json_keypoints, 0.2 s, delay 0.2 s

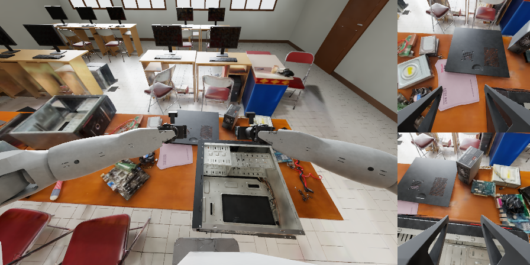R 627 -187 244, 68 4 -73, 4 -100 -2, 63. L 632 190 243, 69 0 -72, 1 -100 0, 83. Base. Head 0 50. Camera 158 62 784, 65 0 -76, 1 -100 0
{"right": {"points": [545.2, -191.5, 331.5, 625.8, -145.1, 245.0, 628.9, -228.1, 243.3]}, "left": {"points": [548.8, 190.0, 329.3, 631.9, 138.7, 242.5, 631.3, 242.1, 242.5]}, "base": [0.0, 0.0, 0.000], "head": [0.000, 0.867]}

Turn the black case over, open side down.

{"right": {"points": [545.4, -191.3, 331.6, 626.0, -144.4, 245.4, 629.1, -228.1, 243.4]}, "left": {"points": [548.7, 189.8, 329.3, 632.0, 138.1, 242.8, 631.5, 242.1, 242.6]}, "base": [-13.6, -13.9, -0.007]}
